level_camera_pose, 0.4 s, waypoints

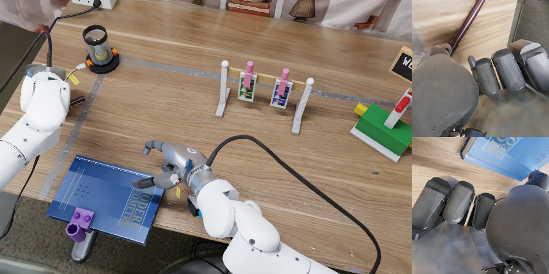R -135 813 404, -67 74 0, -18 -16 -97, 73, tips -54 -122 236, -53 -209 236, -11 -138 135, 9 -142 131, 21 -151 119. L -382 859 634, -24 97 -6, -54 -8 84, 37, tips -56 148 230, -53 193 229, -18 148 133, 0 151 127, 13 162 117. Camera 903, 0 86 52, 100 0 0
R466703351433574500482484403073t500500500i500500500m500500500r500500500l500500500 L405715408476597494446492584037t500500500i500500500m500500500r500500500l500500500

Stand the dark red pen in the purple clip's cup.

R466703351433574500482484403075t500499500i500501500 L404716408476597494446492584040i500499500
